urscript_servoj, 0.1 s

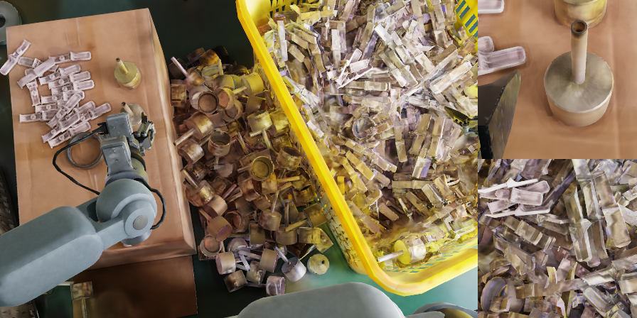R joints -133 28 104 114 63 -34 -34, 421 -448 192, 75 32 -57, 40 -92 2, 101. L joints -37 -25 89 -129 -113 -2 -62, 519 228 112, 79 4 -62, 6 -100 0, 66. Camera 108 60 1105, 27 -5 -96, -18 -98 0
servoj([-2.3134, 0.4959, 1.8148, 1.9889, 1.0926, -0.5920, -0.5925]) # right
rq_move(0) # right
servoj([-0.6374, -0.4295, 1.5604, -2.2592, -1.9778, -0.0361, -1.0858]) # left
rq_move(88) # left

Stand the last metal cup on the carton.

servoj([-0.6833, -0.3815, 1.5420, -2.3458, -2.0075, -0.0075, -1.1317]) # left
rq_move(86) # left
